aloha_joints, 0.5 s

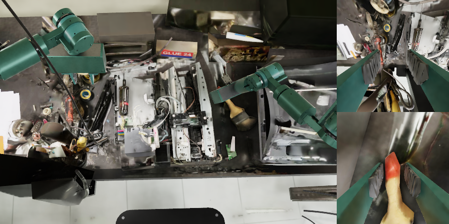R joints -43 78 41 -30 45 46 3, 587 -209 22, 31 16 -94, 41 -91 -2, 36. L joints 0 72 7 -58 -95 88 -54, 533 256 279, -5 5 -100, -1 -100 -5, 44. Camera 33 14 1331, 34 -1 -94, -3 -100 0
[-0.005, 1.248, 0.117, -1.012, -1.658, 1.532, -0.943, 0.55, -0.759, 1.365, 0.720, -0.529, 0.783, 0.807, 0.054, 0.45]

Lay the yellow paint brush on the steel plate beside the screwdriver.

[-0.001, 1.249, 0.121, -1.013, -1.653, 1.529, -0.939, 0.55, -0.739, 1.404, 0.712, -0.493, 0.707, 0.808, 0.246, 0.42]
